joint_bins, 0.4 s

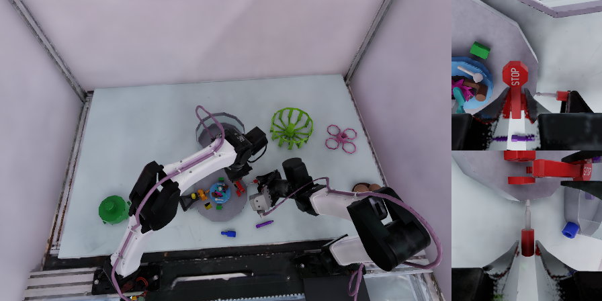R joints 24 83 22 17 -32 -91, 280 -124 35, 35 72 -60, 63 29 72, 12. L joints -52 130 110 -66 -16 -76, 288 -42 64, 26 10 -96, 41 -91 2, 11. Camera -91 5 923, 49 -2 -87, -7 -100 -1

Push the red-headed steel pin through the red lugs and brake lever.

128 128 128 128 128 128 0 128 128 125 131 128 128 0
